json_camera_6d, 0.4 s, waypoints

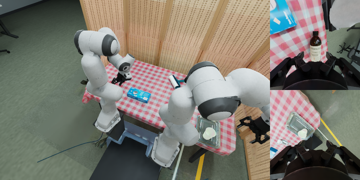R 647 262 790, -24 68 70, 32 73 -60, 85. L -175 -40 1257, -45 72 53, -64 16 -76, 85. Camera 1030, 0 -65 -76
{"right": {"position": [0.647, 0.262, 0.790], "rotation": [0.916, -0.078, 0.395, 0.321, 0.732, -0.601], "gripper": 0.085}, "left": {"position": [-0.175, -0.040, 1.257], "rotation": [0.626, 0.678, -0.385, -0.636, 0.158, -0.756], "gripper": 0.085}}

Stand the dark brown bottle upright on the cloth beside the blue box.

{"right": {"position": [0.652, 0.272, 0.780], "rotation": [0.908, -0.063, 0.414, 0.329, 0.718, -0.613], "gripper": 0.085}, "left": {"position": [-0.176, -0.040, 1.257], "rotation": [0.627, 0.678, -0.385, -0.634, 0.157, -0.757], "gripper": 0.085}}
